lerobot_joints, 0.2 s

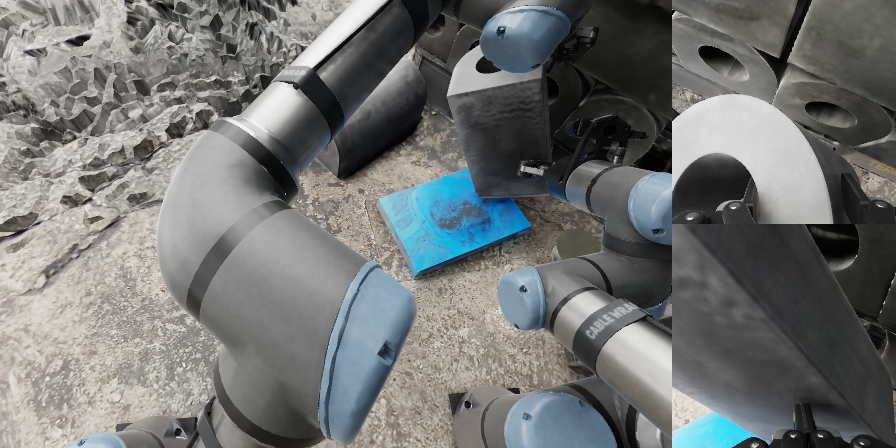R joints -82 -73 -148 -4 80 15, 450 -426 204, 71 -8 -70, -17 -98 -6, 1. L joints -131 -134 -39 -70 88 -19, 576 -394 335, 32 -34 -89, -43 -88 18, 58. Camera 67 11 755, 45 -7 -89, -8 -100 4
{"right_j1.pos": -82.1, "right_j2.pos": -73.0, "right_j3.pos": -147.9, "right_j4.pos": -4.4, "right_j5.pos": 79.9, "right_j6.pos": 14.5, "right_grip.pos": 1, "left_j1.pos": -131.2, "left_j2.pos": -133.6, "left_j3.pos": -39.4, "left_j4.pos": -69.8, "left_j5.pos": 87.6, "left_j6.pos": -18.7, "left_grip.pos": 66}

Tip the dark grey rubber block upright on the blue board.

{"right_j1.pos": -84.8, "right_j2.pos": -69.8, "right_j3.pos": -149.4, "right_j4.pos": -5.1, "right_j5.pos": 84.5, "right_j6.pos": 10.4, "right_grip.pos": 2, "left_j1.pos": -131.6, "left_j2.pos": -136.9, "left_j3.pos": -32.5, "left_j4.pos": -74.7, "left_j5.pos": 87.3, "left_j6.pos": -13.3, "left_grip.pos": 21}
